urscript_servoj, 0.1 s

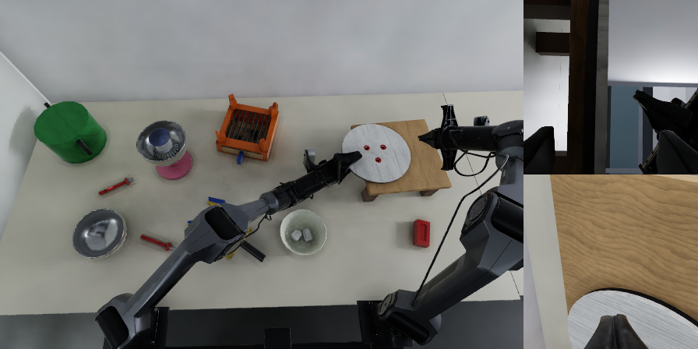R joints -34 116 -89 42 58 26, 444 -457 156, 54 30 -79, -81 -6 -58, 0. L joints -50 156 -112 20 -43 -107, 407 -267 102, 45 -89 2, -1 2 100, 56. Camera -1 -2 857, 44 0 -90, -2 -100 -1
servoj([-0.5899, 2.0263, -1.5576, 0.7260, 1.0188, 0.4551]) # right
rq_move(255) # right
servoj([-0.8670, 2.7244, -1.9491, 0.3529, -0.7588, -1.8604]) # left
rq_move(113) # left

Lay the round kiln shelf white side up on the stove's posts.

servoj([-0.5896, 2.0229, -1.5573, 0.7271, 1.0187, 0.4546]) # right
servoj([-0.8712, 2.7306, -1.9597, 0.3700, -0.7451, -1.8764]) # left
rq_move(112) # left
